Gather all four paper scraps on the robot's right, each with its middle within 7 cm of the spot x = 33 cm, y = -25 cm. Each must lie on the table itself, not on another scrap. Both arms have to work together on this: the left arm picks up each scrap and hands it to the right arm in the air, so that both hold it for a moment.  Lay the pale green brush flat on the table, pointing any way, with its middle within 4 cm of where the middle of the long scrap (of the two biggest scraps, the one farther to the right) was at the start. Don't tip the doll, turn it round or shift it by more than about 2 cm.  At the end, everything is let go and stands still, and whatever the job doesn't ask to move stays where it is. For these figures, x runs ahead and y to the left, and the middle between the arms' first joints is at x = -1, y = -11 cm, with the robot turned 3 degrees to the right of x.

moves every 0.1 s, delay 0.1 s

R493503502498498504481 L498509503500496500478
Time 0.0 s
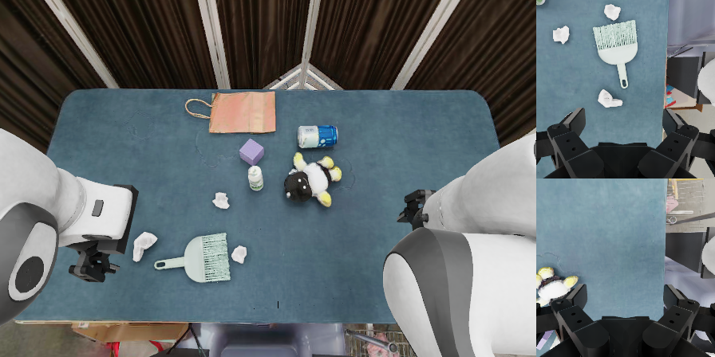C568 R558638272500600499493499400085e552554154 L432642275502600495495495400085e427554161

R487505504496497509481 L496518505500492500478
R470512510491493520484 L490541511500481501481
R457518515486490529493 L485562516500472501489
R445524519480486537500 L481580519499465501500
R441527523477484540500 L480590521499462501500
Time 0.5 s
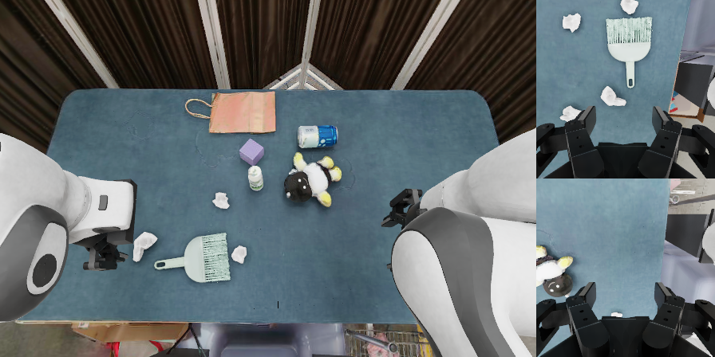C568 R550640273482598494499494400066e554552161 L430650279501600498512498401063e428552167

R441528526479483540500 L481594522499460500500
R443528529482482539500 L482595523498458500500
R450525527495481535500 L484591523498460499500
R457522525507482532500 L485588523498461499500
R464517520521483528500 L489571519498469499500
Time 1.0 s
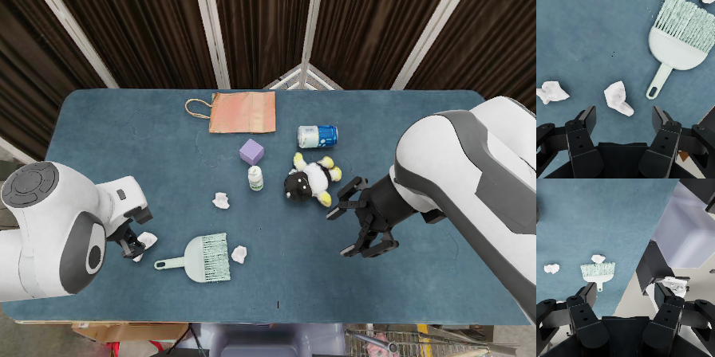C568 R530649280442577472525484404065e558546190 L422681287500600501557501418062e430546193

R469511515530485526500 L492555516498477499500
R472509513537487525500 L495534513498486500500
R473510508540489525500 L497518511499492500500
R473512505541489525500 L498509508499496501500
R473513503542490524500 L498504505
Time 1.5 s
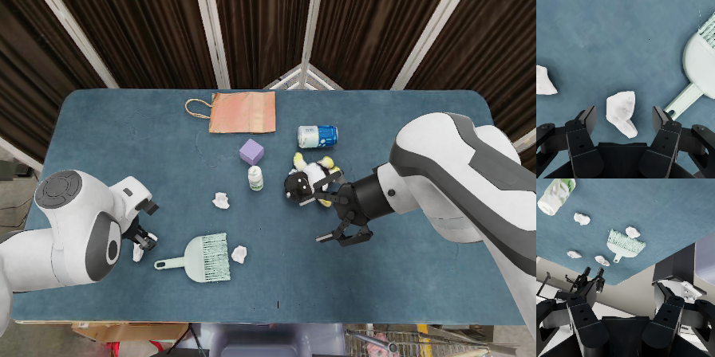C568 R519653288423562487540532414065e558546198 L420696291501600500575499434062e427548215

R473513503542490524500 L498504503
R474515505542490523500 L498504502
R474517507541490523500 L499505501
R474517507541489523500 L499504501
R474518509541489524500 L500503501
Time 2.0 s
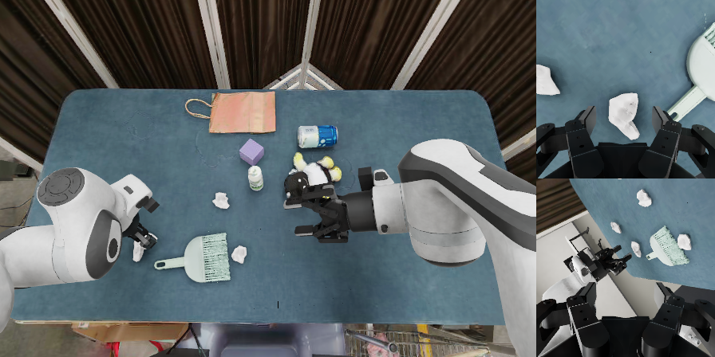C568 R510655290408539504531581450065e557547203 L420697292500600500576499435062e426548216

R474519510541489524500
R475518512539490523500
R477519515537491522500
R483517514529493517500
R487515513521494513500
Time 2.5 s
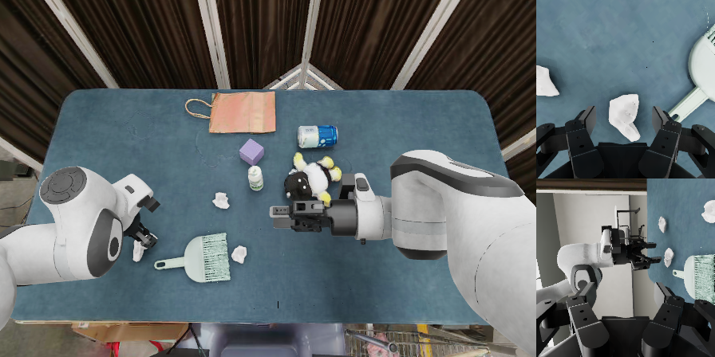C568 R501658291401509504509600499065e553552222 L420698292500600499576499435062e426549217

R493511510513496508500
R497506508507498505500
R499503506504500504500
R499501504502500503500
R499501503501500503500
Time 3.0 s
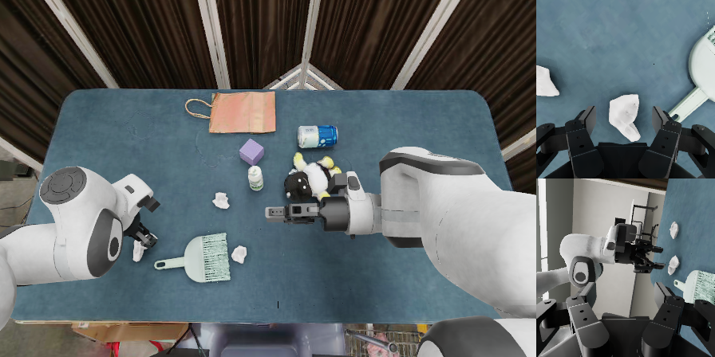C568 R498661293400502500503599513065e550558232 L420698292500600499576499435062e426549217

R499501503
R499502503
R499503502
R500503501
hold
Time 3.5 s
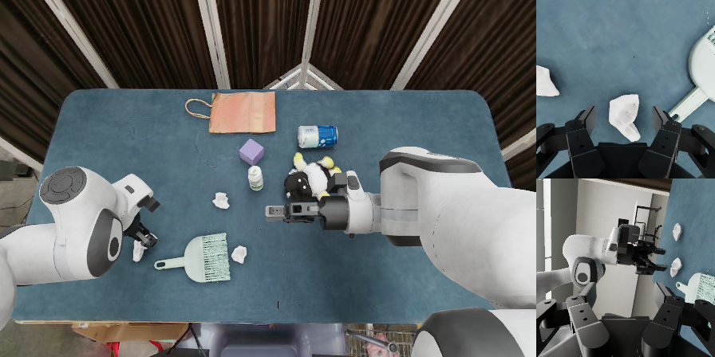C568 R498661294400500500500599514065e550559234 L420698292500600499576499435062e426549217

hold
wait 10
L500505498
L500509498
L499518499
L499527500
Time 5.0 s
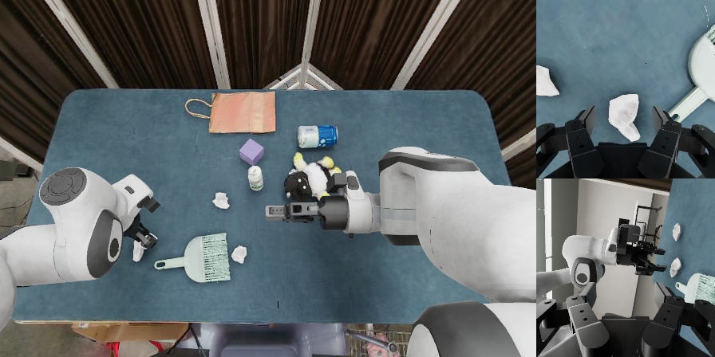C568 R498662294400500500500599514065e550559235 L420698292500600500576500435062e426549218

L499533501
L499537501
L498534502
L498529503
L498520505
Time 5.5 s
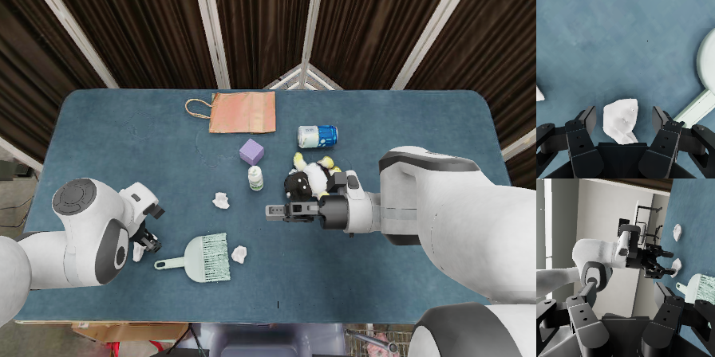C568 R498661295400500500500599514065e550559234 L420706291500600500575500434062e424551225

L498513507
L498509508
L498507508
L498506508
L499506506
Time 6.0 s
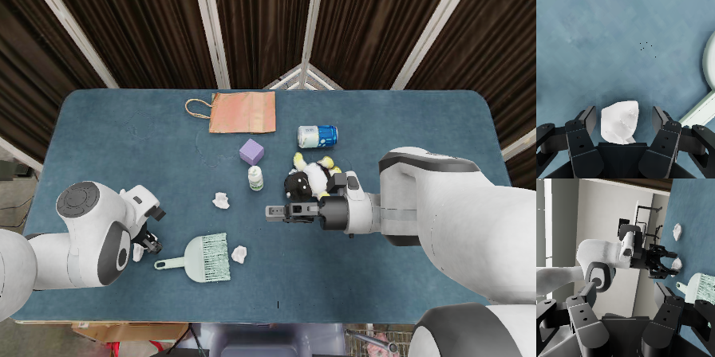C568 R498662294400500500500599514065e550559234 L419709291500600500576500435062e424553229

L500506504
L501504502
L501502501
hold
L500498500
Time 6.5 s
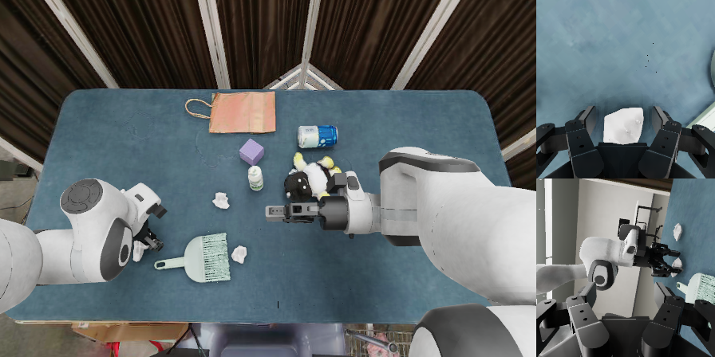C568 R498661294400500500500599514065e550559234 L419711292500600499576499435062e423554232

L499497499
L499498499
L500498499
L500498499
L500498499
L500498499
L500498499
L500498499501501500460
L500498499501501500460
L500498498500501500460
L500499497500501500460
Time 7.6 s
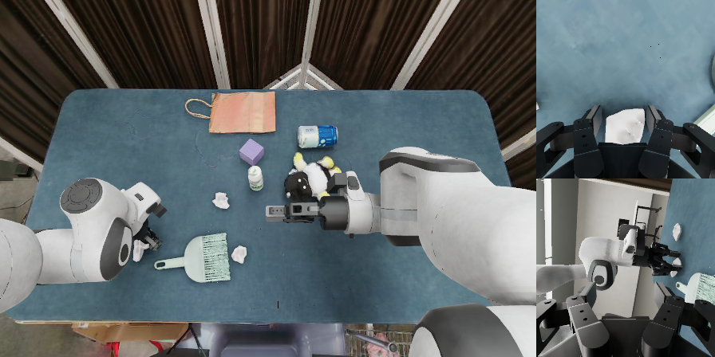C568 R498662294400500500500599514065e550559234 L419710293500600500576500435046e423554232

L500499497500501500460
L500500497500500500466
L500500497500500500472
L500500498500500499472
L500500499500500499472
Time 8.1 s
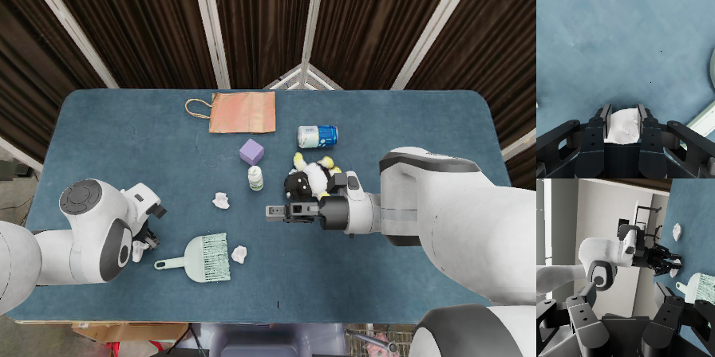C568 R498662294400500500500599514065e550559234 L419710292500600500576500435028e423554231

hold
hold
hold
hold
L501494501
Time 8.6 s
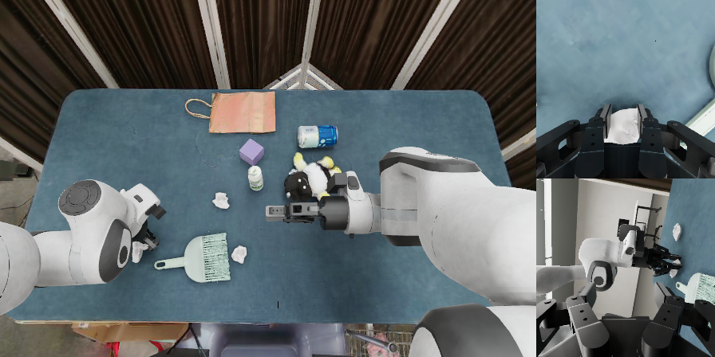C568 R498662294400500500500599514065e550559234 L419710292501600500576499434028e423553230

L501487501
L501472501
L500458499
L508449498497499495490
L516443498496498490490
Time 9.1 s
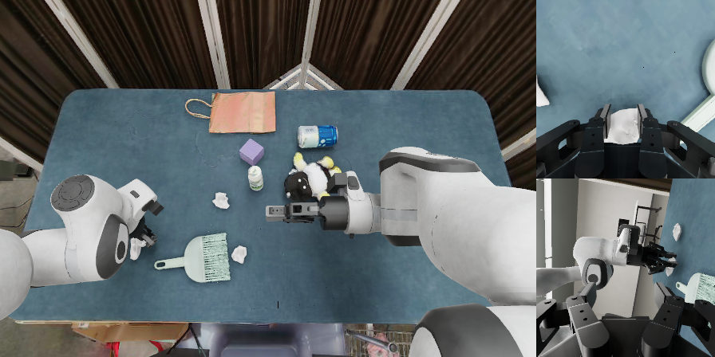C568 R498662294400500500500599514065e550559234 L420704293502600500576499435028e424551225

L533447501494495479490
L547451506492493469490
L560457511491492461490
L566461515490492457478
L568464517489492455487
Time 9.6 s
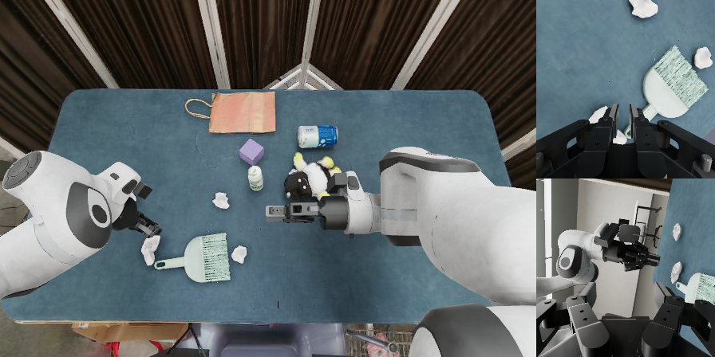C568 R498662294400500500500599514065e550559234 L433686293533594494577470443009e428547211

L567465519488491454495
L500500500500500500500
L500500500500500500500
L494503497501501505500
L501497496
